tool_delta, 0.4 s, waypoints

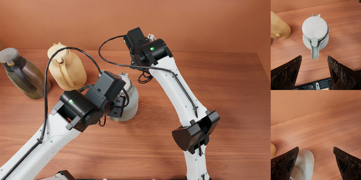R 78 573 441, 22 82 53, 93 -1 -36, 93. L -71 560 272, 13 84 53, 97 0 -24, 64. Camera 840, 2 87 50, 100 -2 0

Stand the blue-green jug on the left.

R501500499501501500501 L496500515500500500501
